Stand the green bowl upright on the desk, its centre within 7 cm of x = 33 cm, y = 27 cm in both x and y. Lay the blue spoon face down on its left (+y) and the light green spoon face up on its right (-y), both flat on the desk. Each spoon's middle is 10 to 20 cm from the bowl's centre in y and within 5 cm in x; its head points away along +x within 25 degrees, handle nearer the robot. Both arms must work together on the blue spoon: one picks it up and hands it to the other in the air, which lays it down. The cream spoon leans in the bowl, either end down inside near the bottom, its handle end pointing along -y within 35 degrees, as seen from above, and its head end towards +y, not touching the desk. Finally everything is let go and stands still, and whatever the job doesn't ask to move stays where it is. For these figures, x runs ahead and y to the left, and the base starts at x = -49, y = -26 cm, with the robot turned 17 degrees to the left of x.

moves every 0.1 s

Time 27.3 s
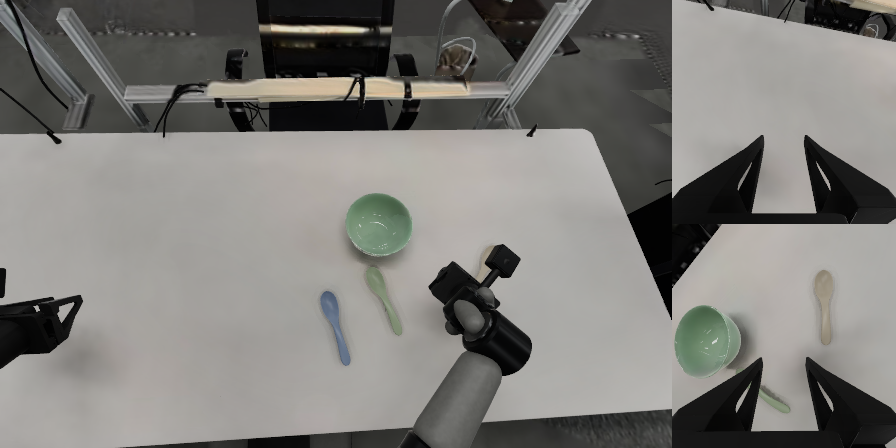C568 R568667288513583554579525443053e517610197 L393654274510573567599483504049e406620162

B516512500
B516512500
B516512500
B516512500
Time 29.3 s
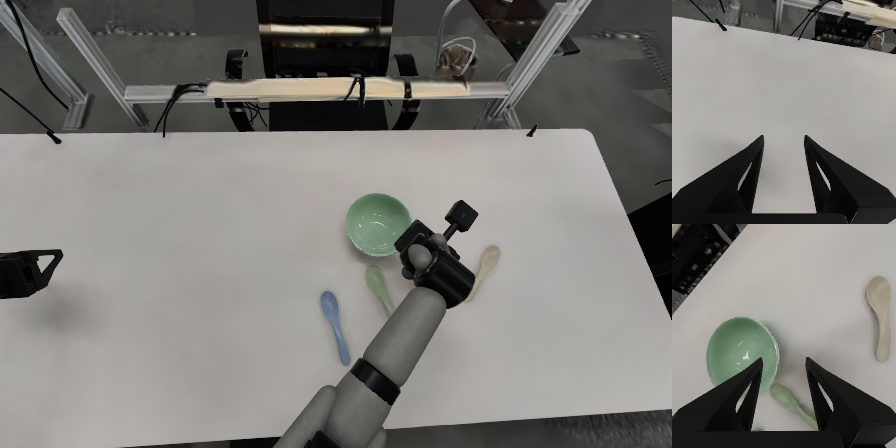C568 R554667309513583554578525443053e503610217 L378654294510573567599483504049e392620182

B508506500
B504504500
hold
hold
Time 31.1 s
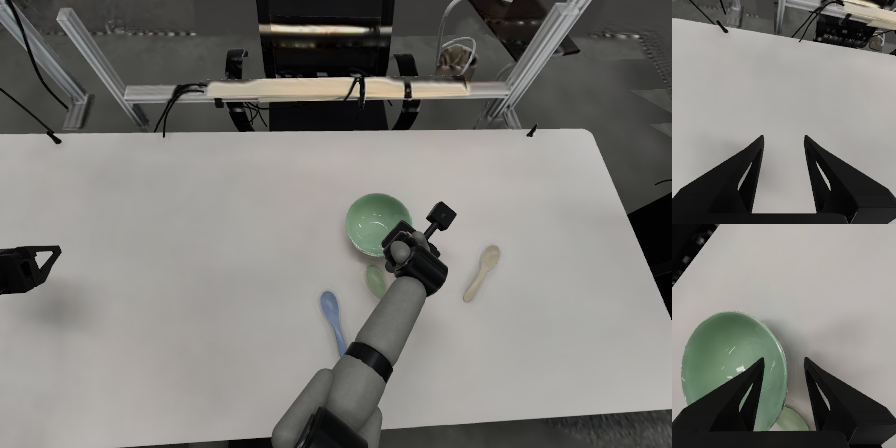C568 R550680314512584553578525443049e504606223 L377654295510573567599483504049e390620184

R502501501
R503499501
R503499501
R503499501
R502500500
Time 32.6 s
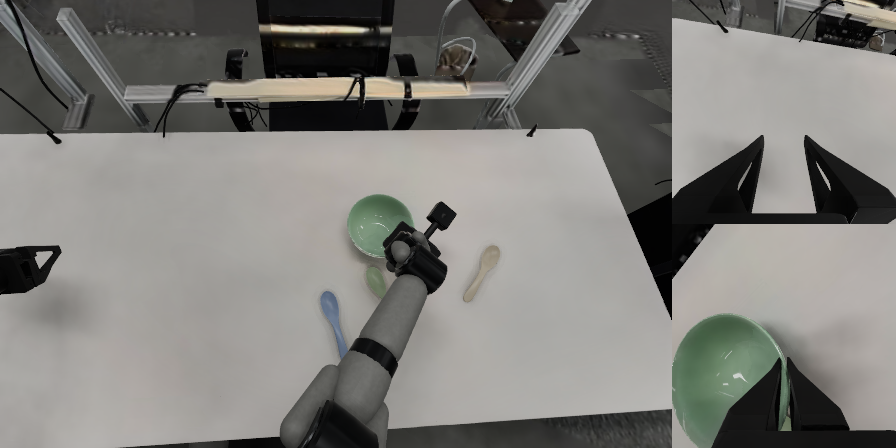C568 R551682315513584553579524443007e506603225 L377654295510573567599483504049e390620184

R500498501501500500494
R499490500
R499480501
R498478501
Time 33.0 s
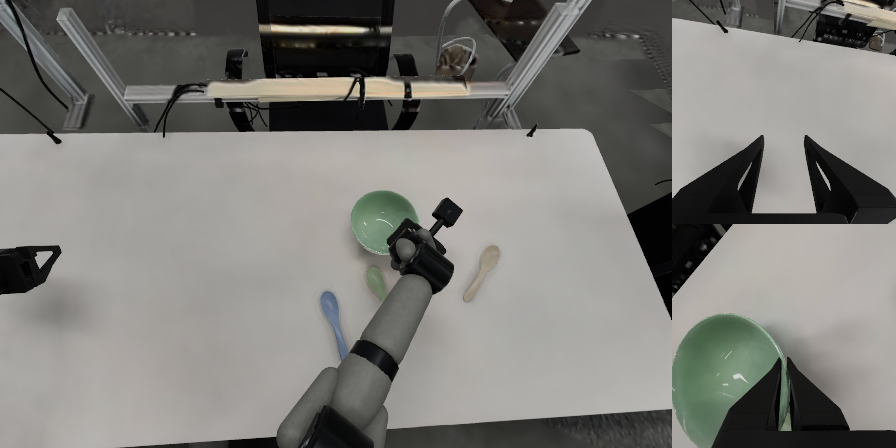C568 R552677315514582555579525444007e505605224 L377654295510573567599483504049e390620184

R497479500
R498490498
R499498498
R499504497
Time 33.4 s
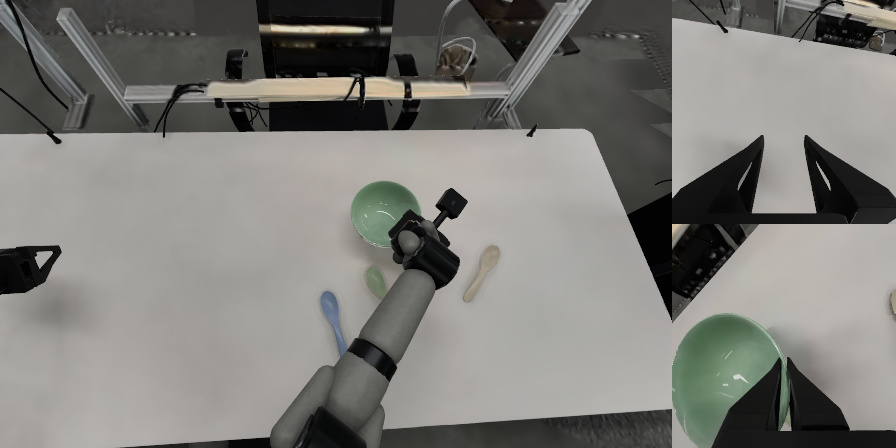C568 R552671317514582556579525444007e504606223 L377654295510573567599483504049e390620184

R499503497
R499503497
R499503498
R499502499
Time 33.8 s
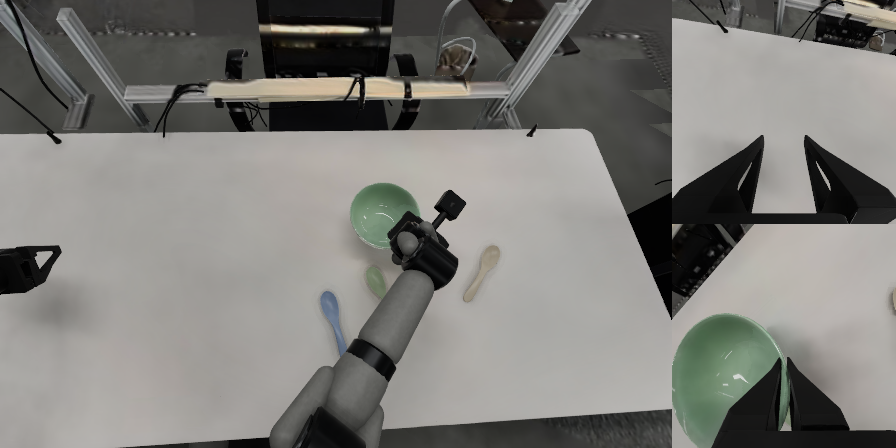C568 R552672316514582555579525444007e504606223 L377654295510573567599483504049e390620184

hold
hold
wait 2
R486499500500498500494
R471499500500495500494
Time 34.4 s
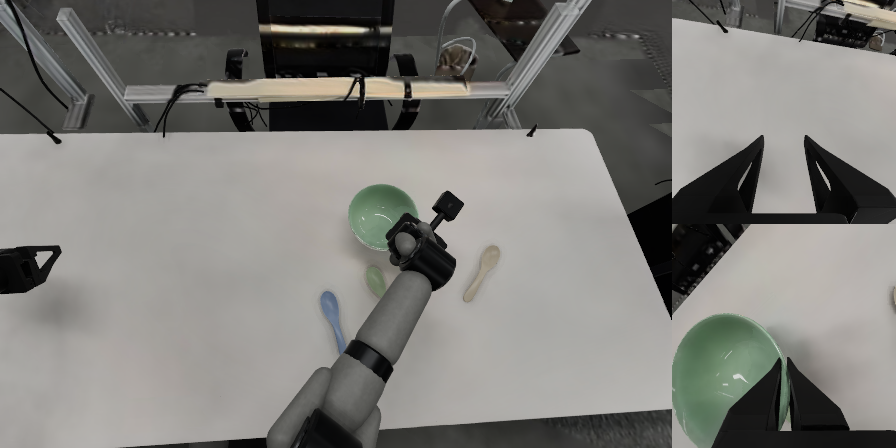C568 R549672316513582555580524445007e502607222 L377654295510573567599483504049e390620184

R460500502500493501494
R459502501500493501494
R462500500500493500494
R475499500500495500494
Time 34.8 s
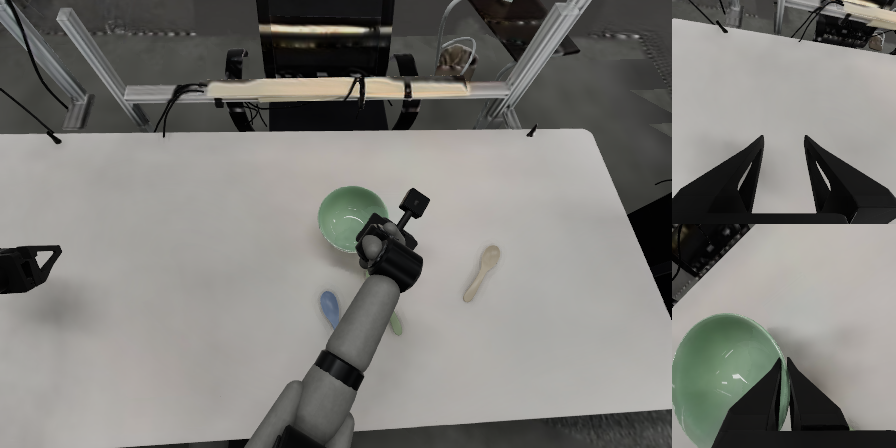C568 R534672315507583556585525453007e495611218 L377654296510573567599483504049e390620184

R474500500500495500494
R469499501500495500494e483505494
R462498503501493500494e480505494
R470500502501495501494
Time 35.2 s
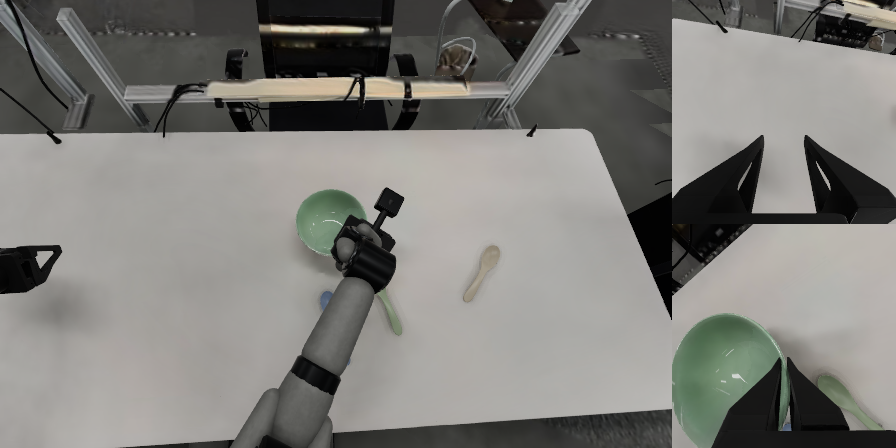C568 R522672315504583555588524459007e490613215 L377654296510573567599483504049e390620184

R472498502501495501494
R469498501500494500494
R461498502500493500494
R472499501501495501494
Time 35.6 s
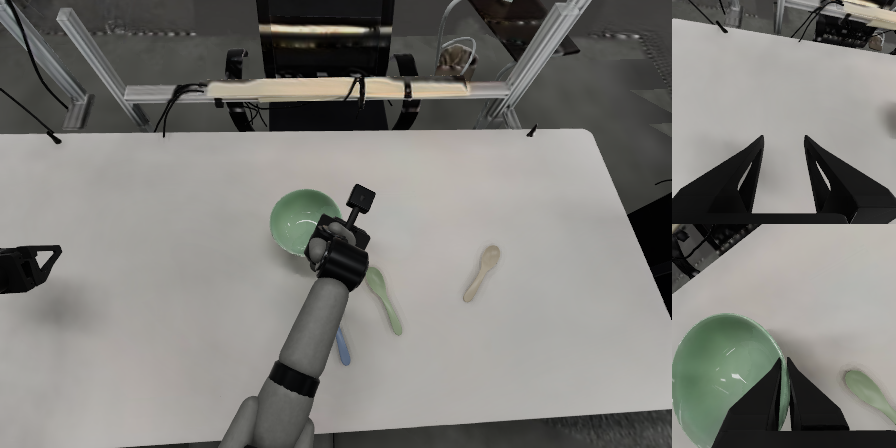C568 R509671315499583556591524466007e486614213 L377654296510573567599483504049e390620184

R475499500501495501494
R470499500500494500494
R461499501500493500494
R473498502500496500494
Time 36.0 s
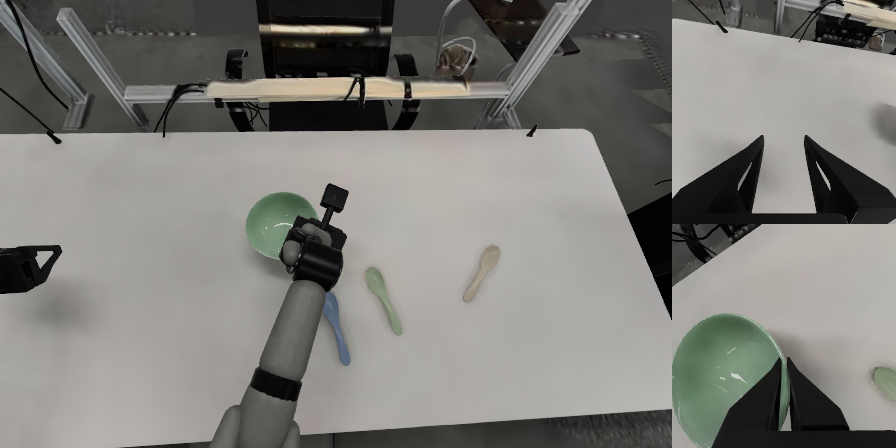C568 R497672315494583555593525473007e483615211 L377654296510573567599483504049e390620184

R475498502501496500494
R470499501500494500494
R459497502501492501494e484498497
R473498501501495500494e486498499
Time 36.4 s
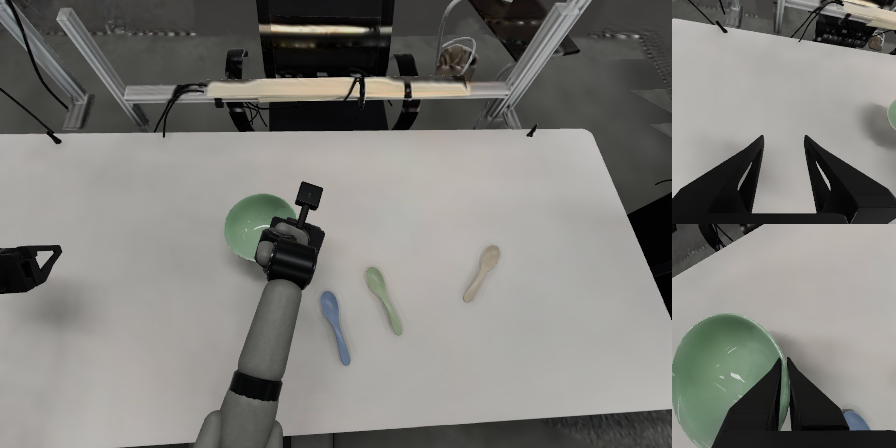C568 R486671315491583554595523480007e479615210 L377654296510573567599483504049e390620184

R471500501501495501494
R467501502501494501494
R463502502500494501494
R472501502501496501494
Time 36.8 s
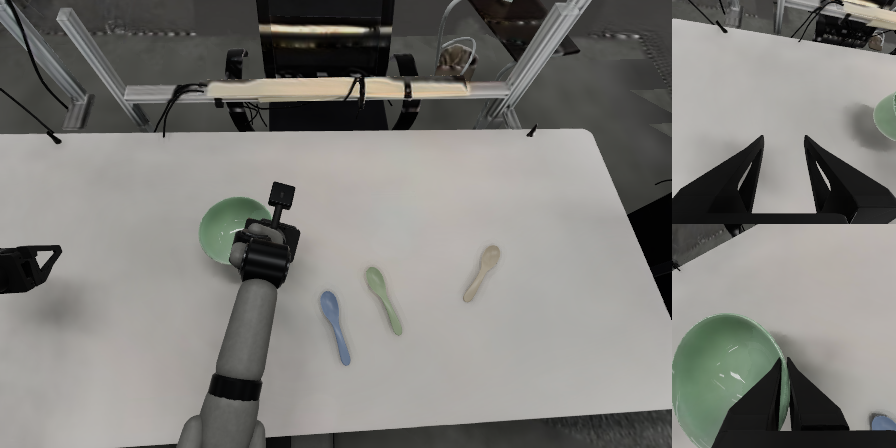C568 R474672314486584553596525487007e476615210 L377654296510573567599483504049e390620184

R485507502
R492513501501498500494
R493515500
R496511502
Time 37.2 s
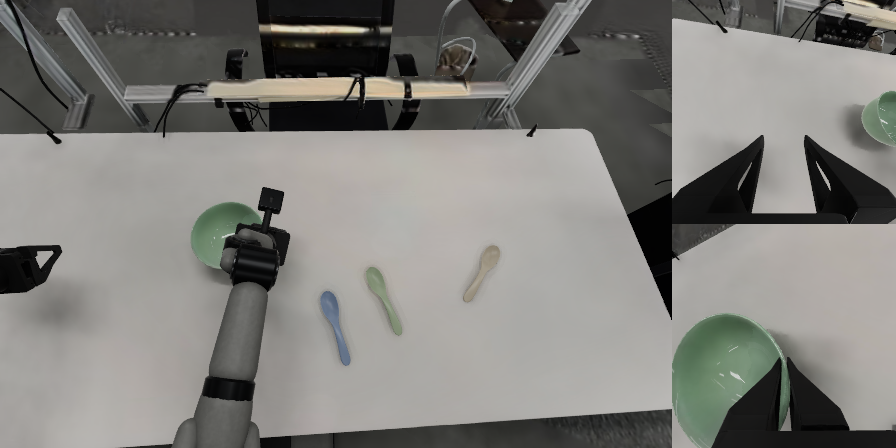C568 R469677313485584553596525489007e475614209 L377654296510573567599483504049e390620184

R497509502
R500504503
R500503503
R501504504
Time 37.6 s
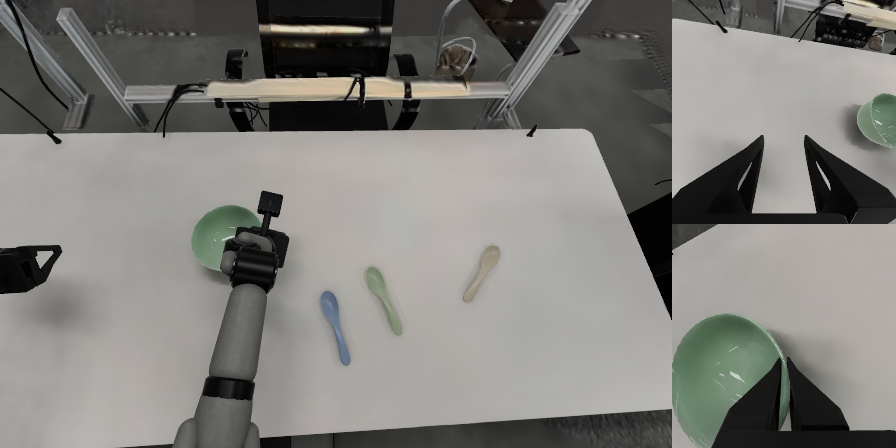C568 R469680313485584553596524489007e475614210 L377654296510573567599483504049e390620184

R501506503
R501506502
R501503503
R501501503501499500534
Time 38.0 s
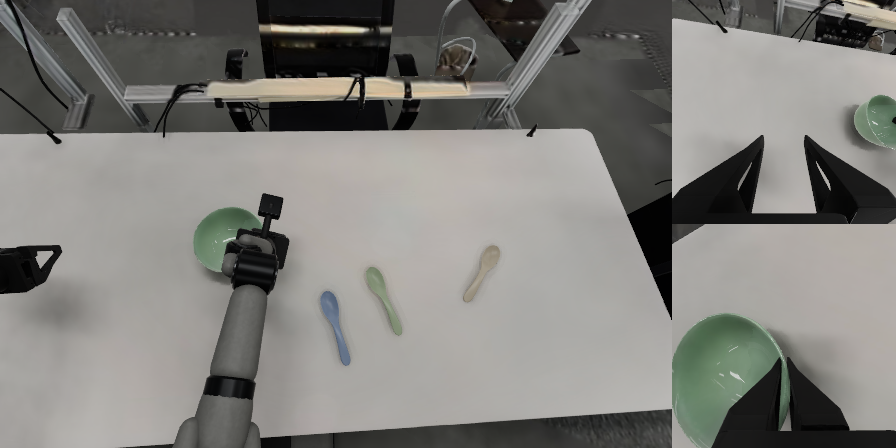C568 R469682313485584553596524489009e475614210 L377654296510573567599483504049e390620184

R501499503501499500534
R501499503501500500528
R501500502500500500508
hold
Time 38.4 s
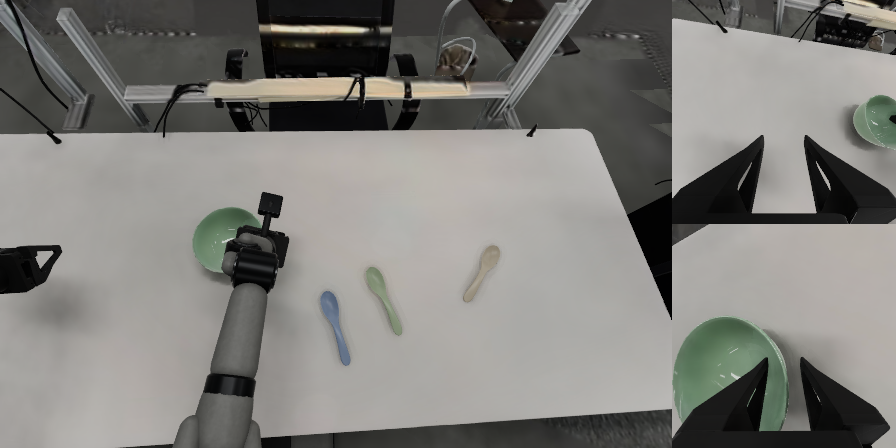C568 R469682314485584553596524490040e476614211 L377654296510573567599483504049e390620184

hold
hold
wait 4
R503487497
R506474493
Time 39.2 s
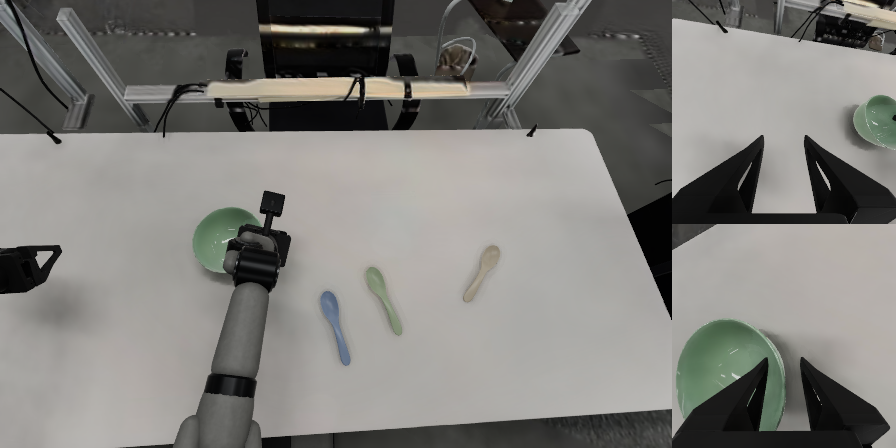C568 R470679314485583553596524489040e476615210 L377654296510573567599483504049e390620184

R519468486501497499500
R529474478499495498500
R536493473498494496500
R533505475498493496500
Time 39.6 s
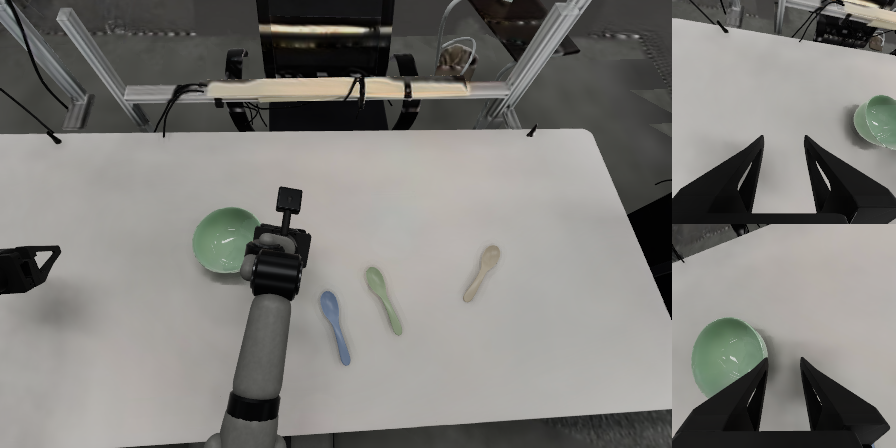C568 R482669309485583553598521496040e483619204 L377654295510573567599483504049e390620184

R530510476497492496500
R519505484498495498500
R520503486499495498500
R523503483499493498500
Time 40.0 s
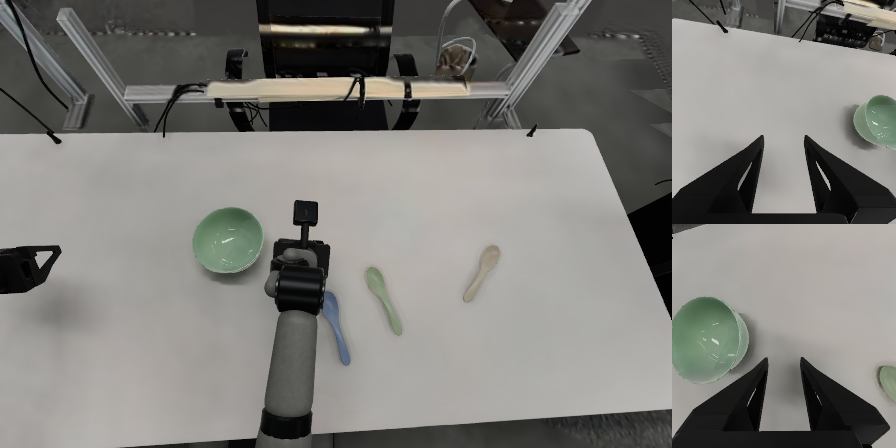C568 R491671303483584551598518504040e493622199 L377654295510573567599483504049e390620184

R533506478498493495500
R523507482497496497500
R521506484498495498506
R523504483499493498506
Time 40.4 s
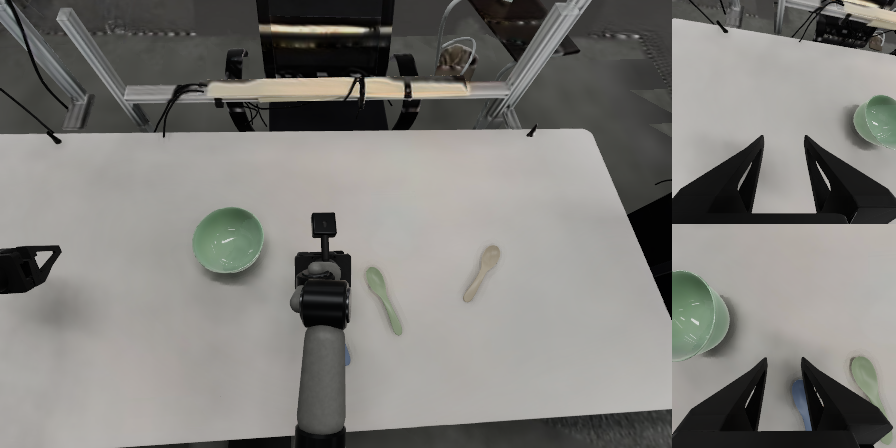C568 R501673297482586548598514512043e504622194 L377654295510573567599483504049e390620184

R534506479498493496500
R523506484498496497500
R520504486499495497500
R522502484500493498500
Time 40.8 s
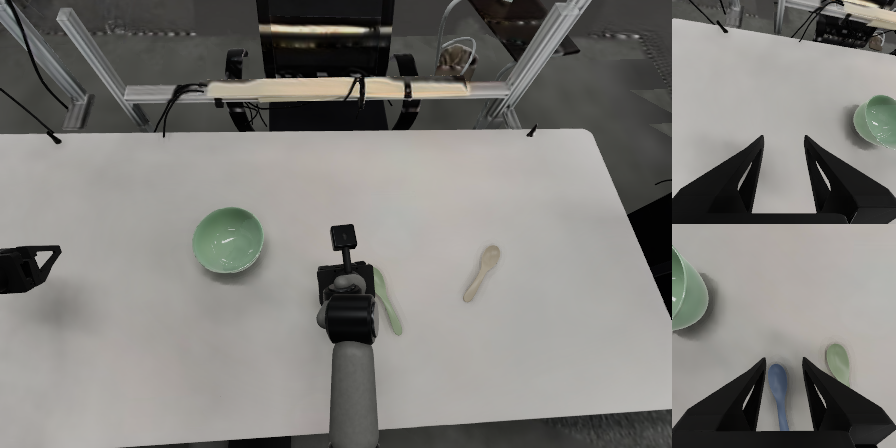C568 R511674291483587545598510519045e514621189 L377654295510573567599483504049e390620184

R532505479499493496500
R523505484498496497500
R518505485498495498500
R522504484499493498500
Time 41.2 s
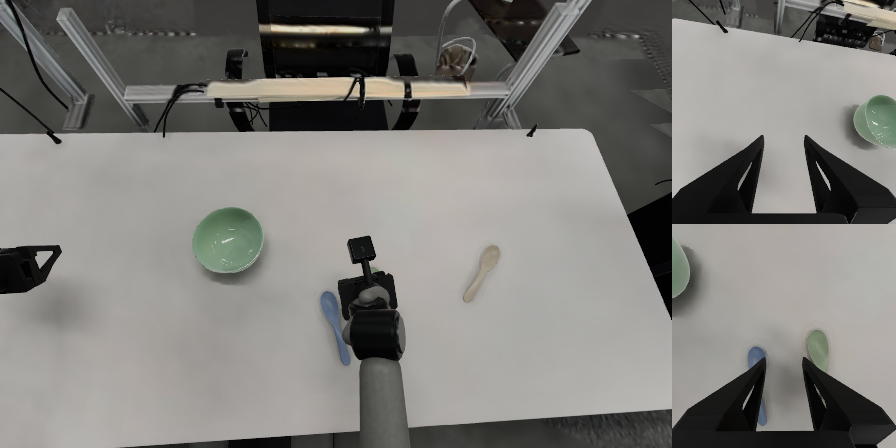C568 R521676286483589543596506526045e523619184 L377654295510573567599483504049e390620184

R534505479499493496500
R521505484499496497500
R516505486499495498505
R516505488499494499505e518490489
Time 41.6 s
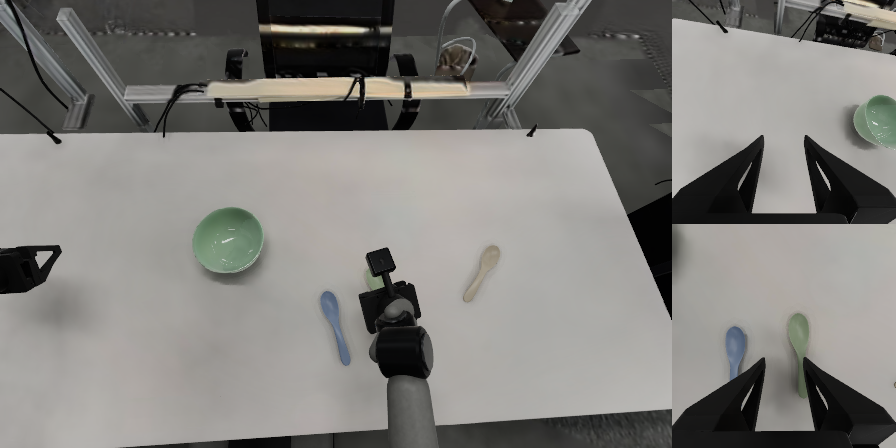C568 R531677281483590541594502533048e530616179 L377654296510573567599483504049e390620184

R522506485498495498500
R519506487499496497500
R513506488499497498500
R505506491
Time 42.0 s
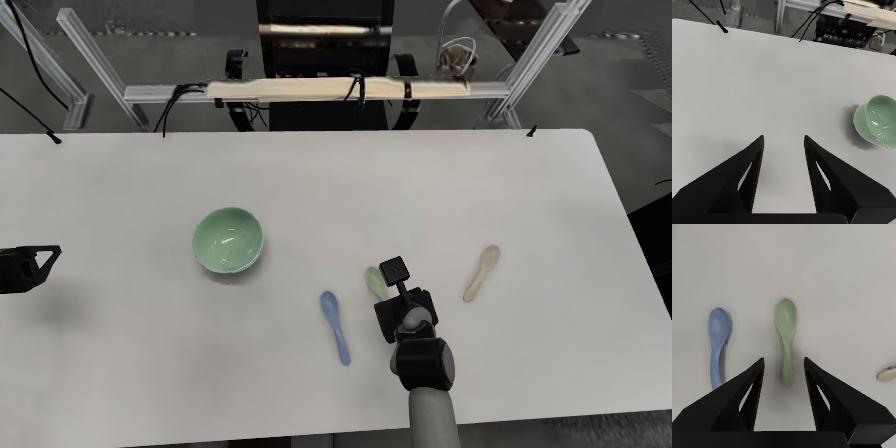C568 R538679277485590540593499537049e535613177 L377654295510573567599483504049e390620184

R502507496
R499509500
R500511500499499501500
R498510500
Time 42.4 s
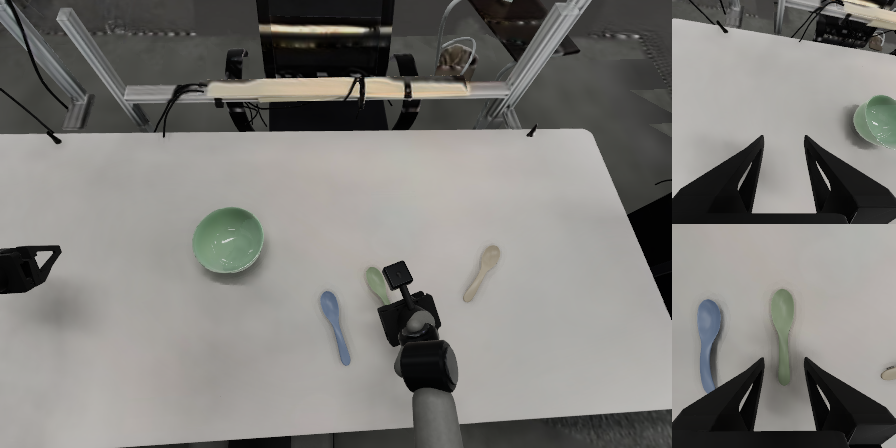C568 R540682276485591539593500538049e536613177 L377654295510573567599483504049e390620184

R498508501
R497508501
R497508500
R496505500
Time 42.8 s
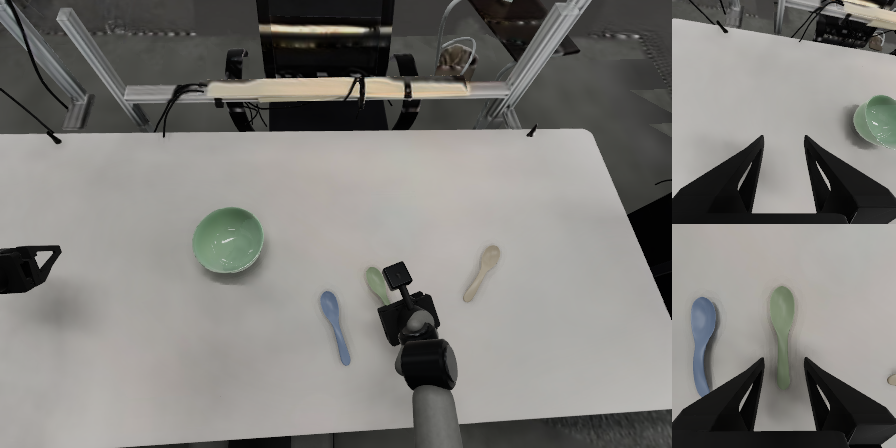C568 R541684276484591539592500538049e536613177 L377654295510573567599483504049e390620184

R497502500
R497501500
R497501500
R497501500
R497501500
R497501500
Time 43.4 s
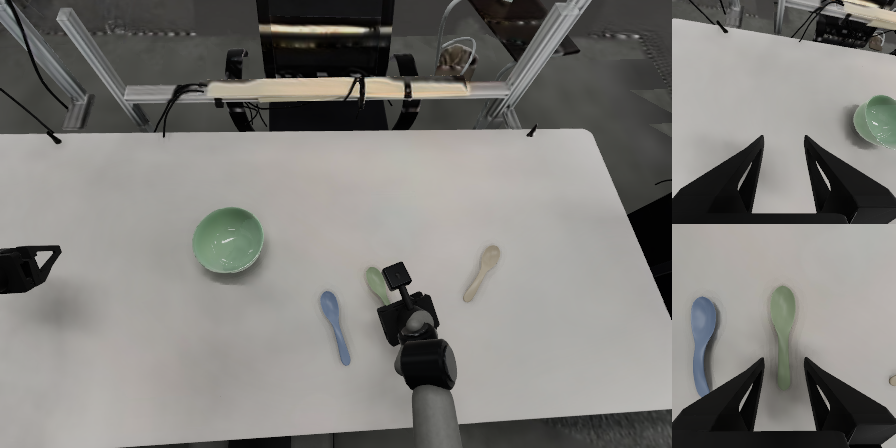C568 R540685276484591538592500538049e535613178 L377654295510573567599483504049e390620184

R498501500
hold
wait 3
R498509503500499499496
R497519507
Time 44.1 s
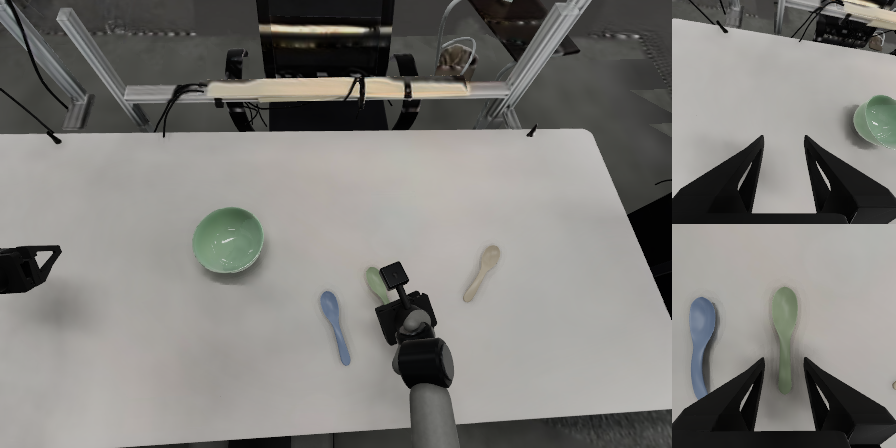C568 R539687277483591538592500539047e535613178 L377654296510573567599483504049e390620184

R498518506500500500494
R501510504
R503503503500501499460
R501501502500501499460
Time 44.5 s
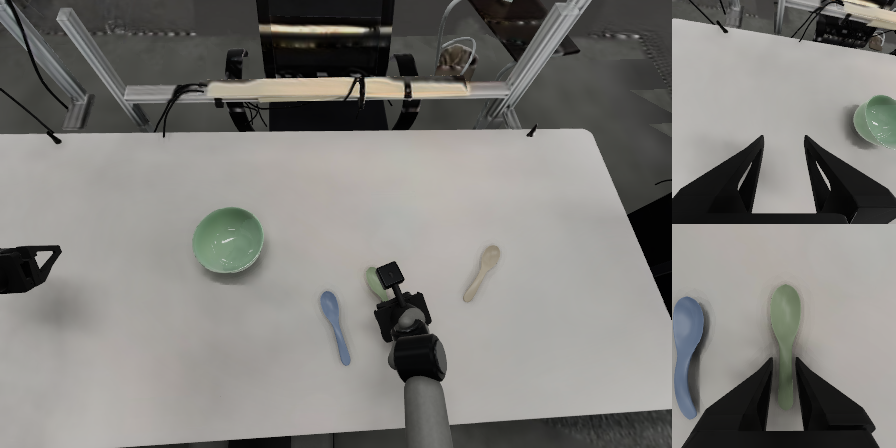C568 R538691279484591539592500539021e533614181 L377654295510573567599483504049e390620184

R501500500500500500473
R501500499500500500487
R502501499499500500487
R502501499500500500487
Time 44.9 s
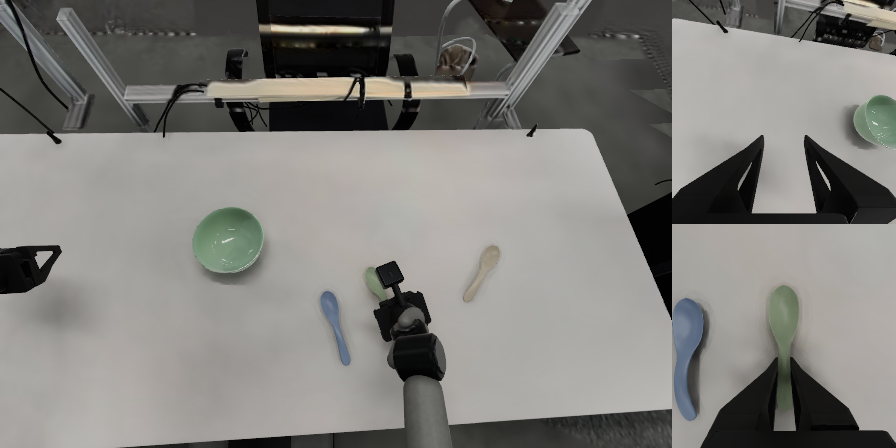C568 R539691279484591539592500539014e533614181 L377654295510573567599483504049e390620184

R502489499
R500478499
R501471500
R503474499
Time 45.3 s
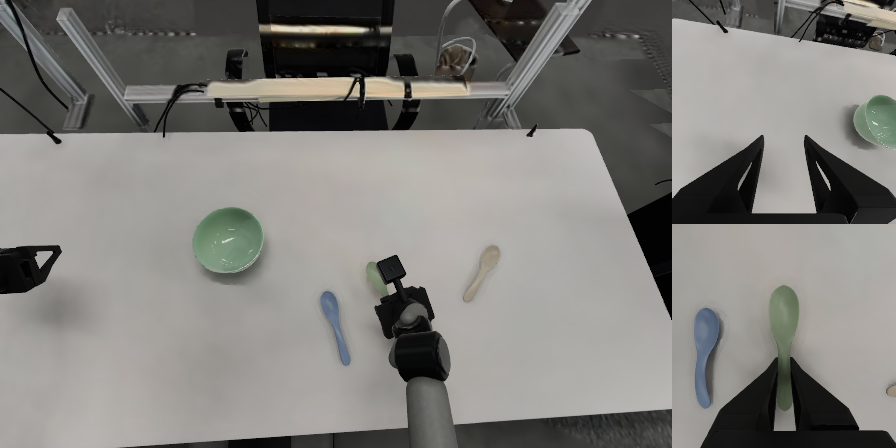C568 R538683280484590540592499540014e535613180 L377654295510573567599483504049e390620184

R501486498
R500497497
R500501497
R500501498
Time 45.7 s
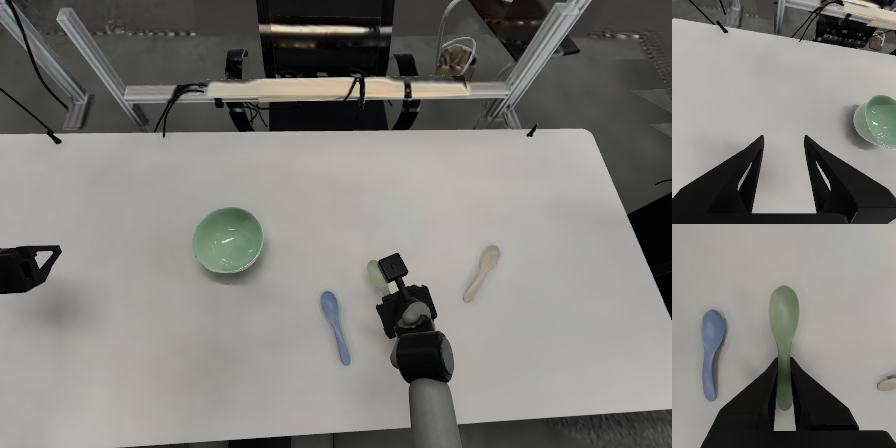C568 R538680280484590540592499540014e536612179 L377654295510573567599483504049e390620184

hold
hold
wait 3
R488499505499505500490
R476499510499508500490
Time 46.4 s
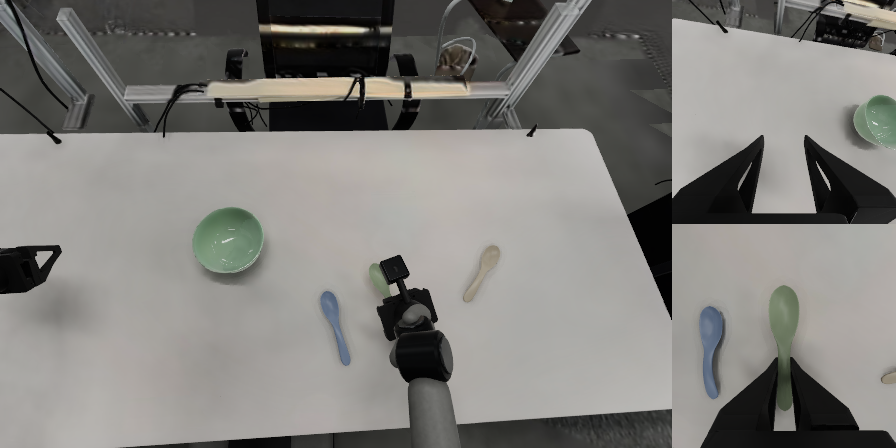C568 R537681278486591538594500535014e534613180 L377654296510573567599483504049e390620184

R462497518501509501490
R462495520502510501490
R464496519501511501490
R475497514501507501490
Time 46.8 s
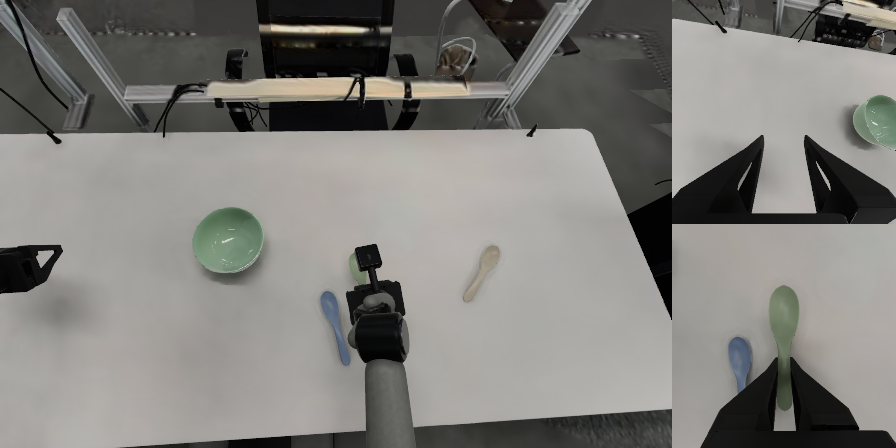C568 R523681284489591540598502522014e523619185 L378654296510573567599483503049e390620184

R475497514501507500490
R473498513500509499490
R462498517500510501490
R472499513500506501490
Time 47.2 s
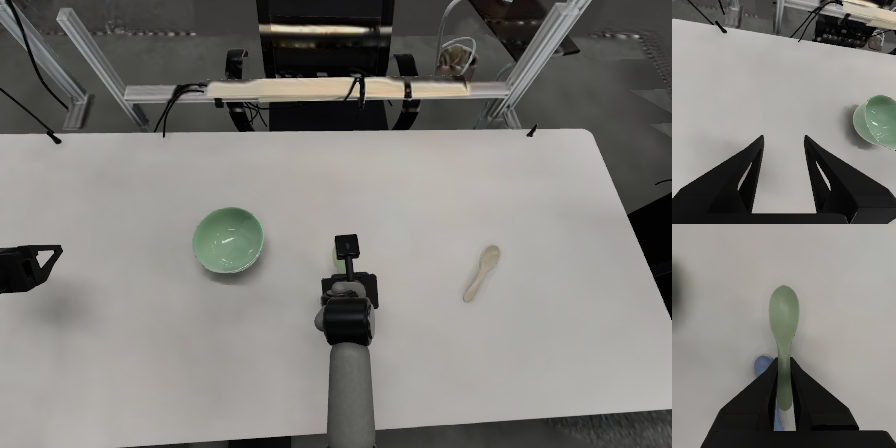C568 R513680288493591541599503511014e511622190 L378654296510573567599483503049e390620184

R476498513500507500490
R473498513500510500490
R462498517500511502490
R472497513501506501490
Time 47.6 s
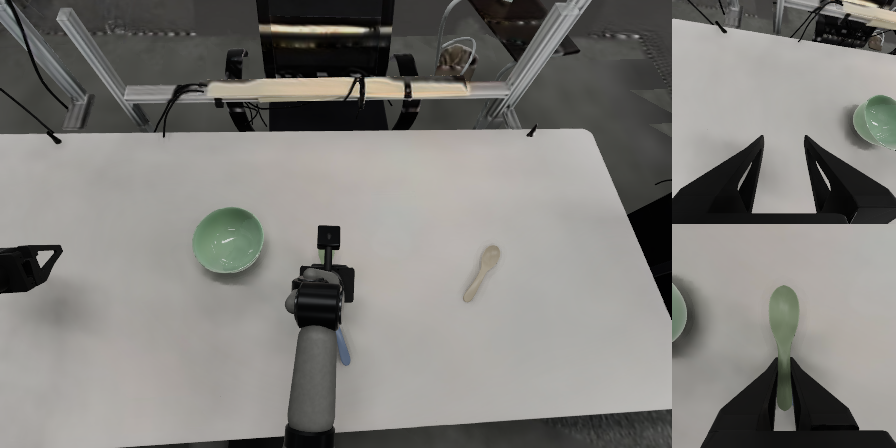C568 R503680293497591540600504498014e497623195 L378654296510573567599483503049e390620184

R474499512501506500490
R474503512500509499490
R467504514500509501490
R475501513501507501490
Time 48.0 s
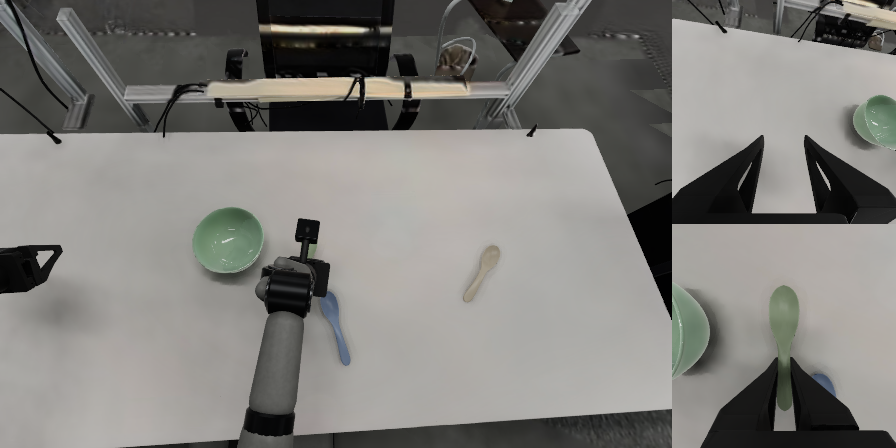C568 R492682296501592539599504488014e486621200 L378654296510573567599483503049e390620184

R488507508501504500490
R496512504
R499513502
R500510503e490497504
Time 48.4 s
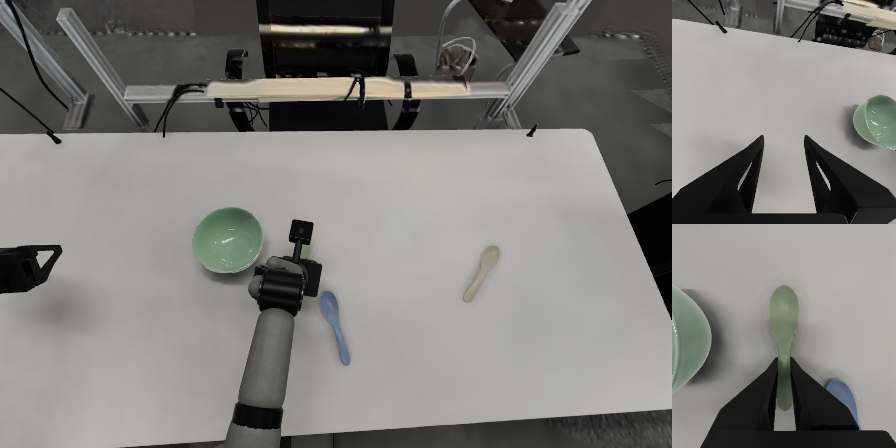C568 R490687297502592539599504486014e482620201 L378654296510573567599483503049e390620184

R500507504500502499490e489496505
R496503504
R496504503
R500504504
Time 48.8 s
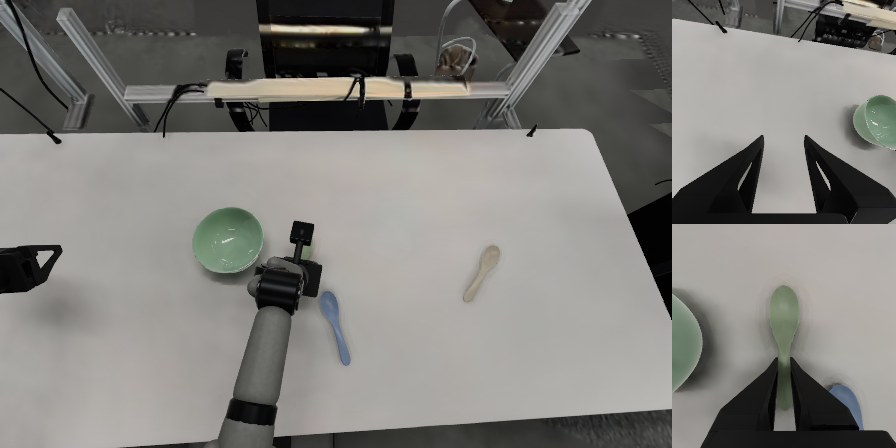C568 R490689297503592538599504484014e480619203 L378654296510573567599483503049e390620184

R499506503
R499505503
R500502503501500499526
R500501501501500499526
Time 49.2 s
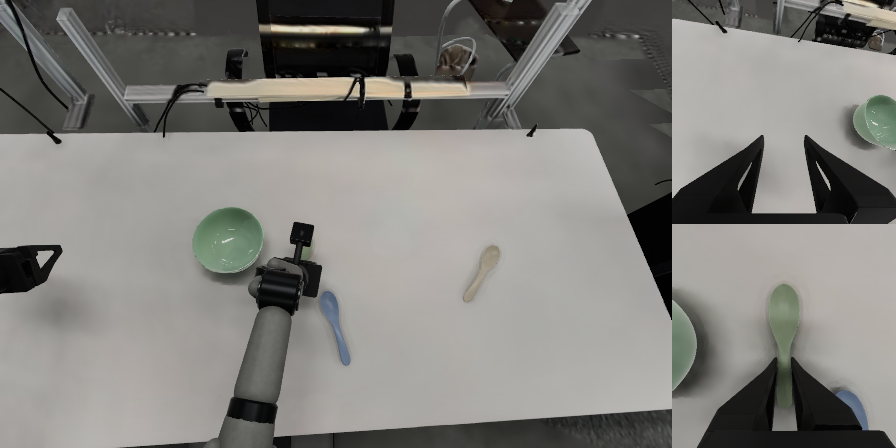C568 R490691297503592539599504485026e480619203 L378654296510573567599483503049e390620184

R500500501501500499523e495499500
R500499502501500499505e494499501
R499499502
R499499502
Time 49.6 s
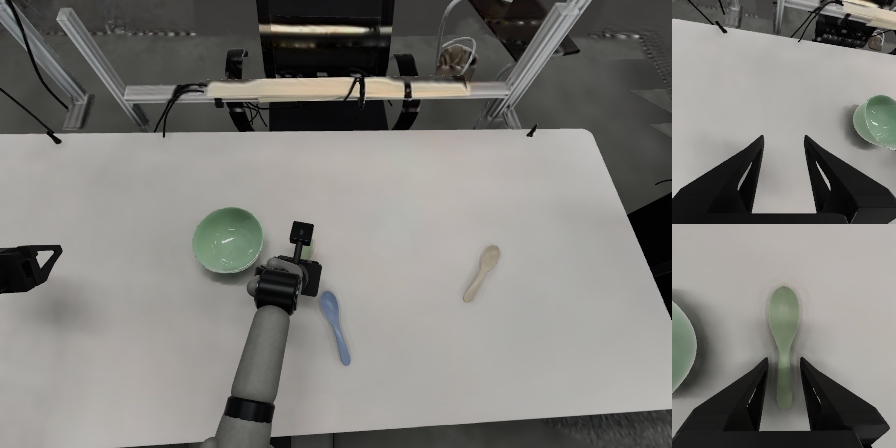C568 R490691298503592539599503485039e479618203 L378654296510573567599483503049e390620184

hold
hold
hold
hold
